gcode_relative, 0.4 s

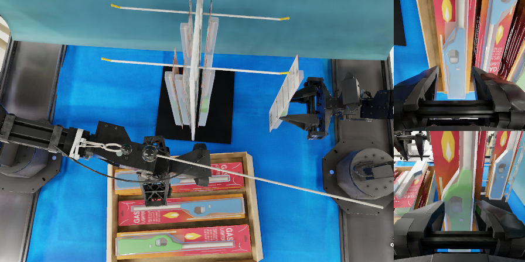R 137 -219 167, -3 100 -8, 100 3 0, 36. L -47 78 148, -1 1 -100, -99 -12 1, 50. Camera -141 -16 916, 27 1 -96, 6 -100 1

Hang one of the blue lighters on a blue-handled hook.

T1 G91 G1 X0.5 Y3.3 Z-3.2 A-1.2 B0.3 C0.1 S0.0
T2 G91 G1 X-1.6 Y2.6 Z-30.1 A-0.9 B-0.6 C-0.1 S50.0
